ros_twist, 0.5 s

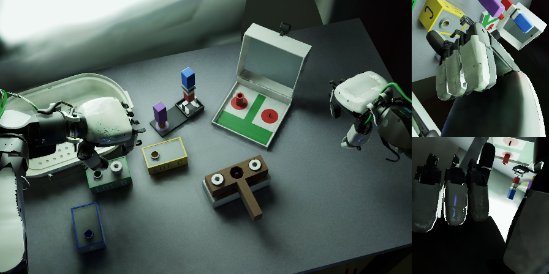R 393 -290 97, 14 54 -83, -99 14 -8, 50, tips 41 110 70, 45 35 76, 24 75 5, 38 73 -10, 51 70 -25. L 498 171 84, -47 -13 -87, 25 -97 1, 32, tips 35 -98 75, 37 -40 78, 22 -73 12, 37 -72 -1, 51 -71 -14. Camera -18 164 1008, 46 -17 -87, -35 -94 0

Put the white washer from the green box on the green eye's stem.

right_twist: {linear: {x: 0.000, y: 0.000, z: 0.000}, angular: {x: 0.00, y: 0.00, z: 0.00}}
right_gripper: {position: 0.055}
right_thumb: {thumb_x: 0.000, thumb_y: 0.000, thumb_z: 0.000}
right_index: {index_x: 0.000, index_y: 0.000, index_z: 0.000}
right_middle: {middle_x: 0.000, middle_y: 0.000, middle_z: 0.000}
right_ring: {ring_x: 0.000, ring_y: 0.000, ring_z: 0.000}
right_little: {little_x: 0.000, little_y: 0.000, little_z: 0.000}
left_twist: {linear: {x: -0.001, y: 0.004, z: -0.006}, angular: {x: 0.00, y: 0.01, z: 0.02}}
left_gripper: {position: 0.039}
left_thumb: {thumb_x: 0.000, thumb_y: 0.000, thumb_z: 0.000}
left_index: {index_x: 0.000, index_y: 0.000, index_z: 0.000}
left_middle: {middle_x: 0.000, middle_y: 0.000, middle_z: 0.000}
left_ring: {ring_x: 0.000, ring_y: 0.000, ring_z: 0.000}
left_little: {little_x: 0.000, little_y: 0.000, little_z: 0.000}
